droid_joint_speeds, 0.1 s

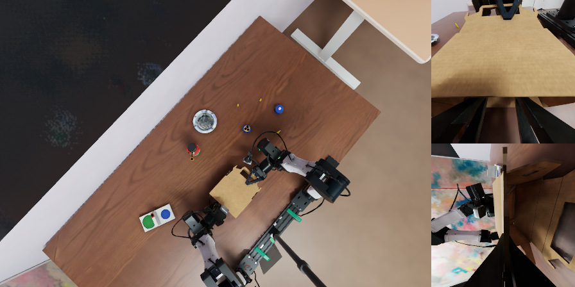R joints 1 97 30 -1 -73 23, 251 -91 93, 11 95 -28, -1 -28 -96, 3. L joints -11 107 42 -10 60 75, 267 59 45, -2 -87 -49, -100 4 -4, 41. Camera 358 -5 1345, 10 -9 -99, -75 -66 -1

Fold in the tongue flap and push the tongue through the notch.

[0.00, 0.00, 0.00, 0.00, 0.00, 0.00, 1.00, -0.06, -0.02, -0.05, 0.15, -0.02, -0.15, 0.57]
